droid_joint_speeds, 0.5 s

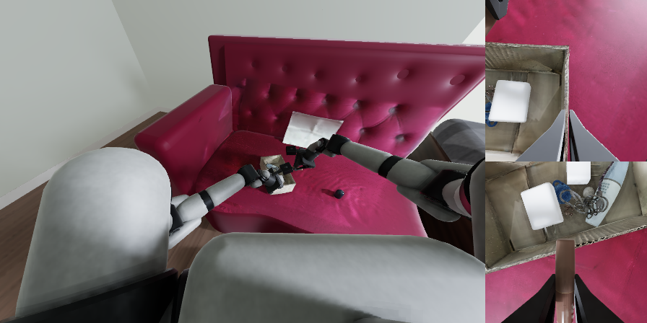R joints -35 44 -42 -86 -7 20 -64, 551 -200 97, 6 34 -94, 99 -10 3, 16. L joints -15 22 -50 -104 0 39 -32, 455 -113 76, 17 -69 -71, -97 -23 0, 3. Torso joints 369. Base. Camera 65 62 643, 69 1 -72, 2 -100 0

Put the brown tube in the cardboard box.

[-0.07, -0.32, -0.06, 0.19, -0.18, -0.04, -0.14, 1.00, 0.00, 0.00, 0.00, 0.00, 0.00, 0.00, 0.00, 1.00, 0.000, 0.000, 0.000, 0.002]
